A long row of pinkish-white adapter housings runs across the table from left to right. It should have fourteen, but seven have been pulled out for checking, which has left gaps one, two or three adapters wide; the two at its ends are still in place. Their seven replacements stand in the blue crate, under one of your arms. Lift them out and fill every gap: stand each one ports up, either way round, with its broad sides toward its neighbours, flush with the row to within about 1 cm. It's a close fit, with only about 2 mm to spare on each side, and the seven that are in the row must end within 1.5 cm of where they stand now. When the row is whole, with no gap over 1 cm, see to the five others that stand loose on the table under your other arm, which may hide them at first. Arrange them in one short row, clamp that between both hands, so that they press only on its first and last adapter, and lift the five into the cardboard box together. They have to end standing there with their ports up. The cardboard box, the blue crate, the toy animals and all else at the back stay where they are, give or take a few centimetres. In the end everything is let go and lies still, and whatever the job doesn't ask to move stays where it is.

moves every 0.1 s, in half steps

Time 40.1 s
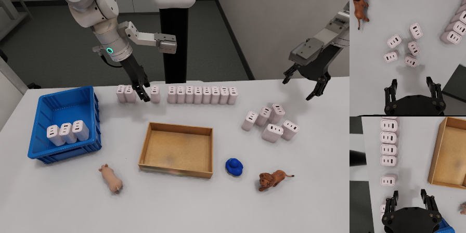C553 R473603351528596502508500400056e403506400 L588597346485598491449500586072e615523428

R377502443500494508500
R379502443498494508500
R377502443498494508500e488504508
R379502445500494508500e496510504
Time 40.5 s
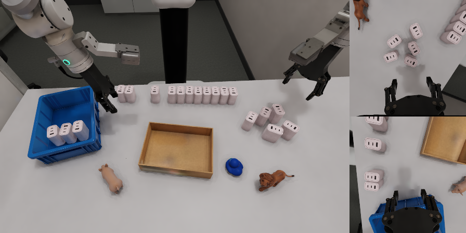C553 R450603340522597503516499401056e401505402 L588597346485598491449500586072e615523428

R381504447500494506500
R385506450498494508500
R387510452500494508500
R423534468500496504500
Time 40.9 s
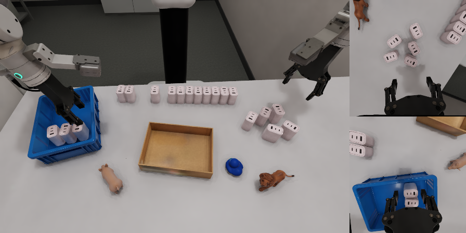C553 R428604330519598503522499402056e404508400 L588597346485598491449500586072e615523428

R454556481
R484542498
R494516502
hold
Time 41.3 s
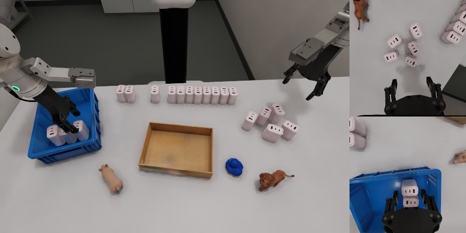C553 R425610329518598504522500402056e408513399 L588597346485598491449500586072e615523428

hold
R498520498
R496538496
R498544500
R500540502
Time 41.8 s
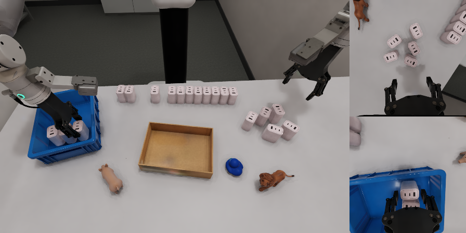C553 R424616328517598503522500403056e412517398 L588597346485598491449500586072e615523428

R500524500500500500475
R502510500500500500475
R500500500500502500484
R500500500500502500489
